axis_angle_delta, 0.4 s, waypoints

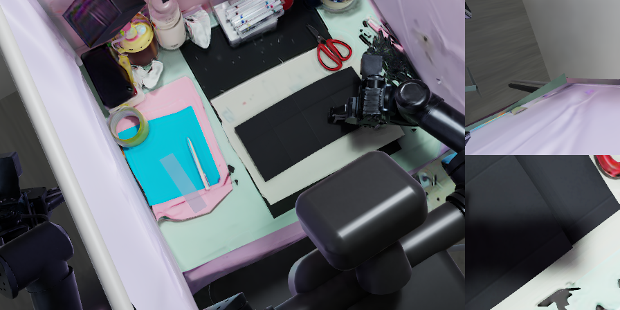R 274 -287 -9, -1 2 -100, -63 -78 -1, 103. L 460 430 289, 52 -23 -82, -40 -92 1, 107. Camera 105 183 1462, 17 -10 -98, -51 -86 0

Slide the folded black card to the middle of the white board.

right position: 0.0 0.4 3.1; rotation: -0.30 -0.47 0.83 3.9; gripper: 10.6
